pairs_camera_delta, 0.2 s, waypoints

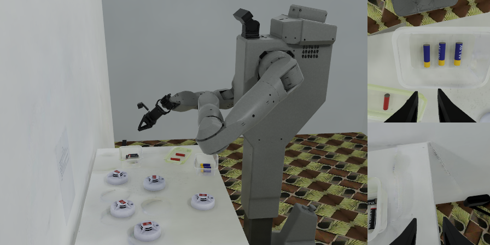R -234 30 2158, -74 65 19, 2 -25 97, 29. L 106 97 1932, -1 94 34, -7 34 -94, 22. Base. Camera 884, 0 -94 -34

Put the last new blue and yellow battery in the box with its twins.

R: position x=+0 y=+0 z=+0 rotation rx=-0.1 ry=+0.1 rz=+0.1 grip=+2 | L: position x=+1 y=+1 z=+1 rotation rx=+0.0 ry=-0.1 rz=+0.0 grip=+1 | base forward=+0 left=+0 turn_left=-0.1
